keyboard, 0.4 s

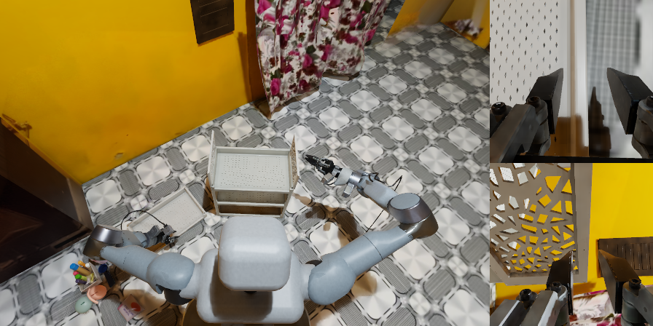R 305 1040 658, -84 2 54, -2 -100 0, 24. L -384 1537 435, 45 82 36, 63 0 -78, 35. Camera 1591, 1 86 52, 100 -1 0

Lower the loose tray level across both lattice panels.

L> f10
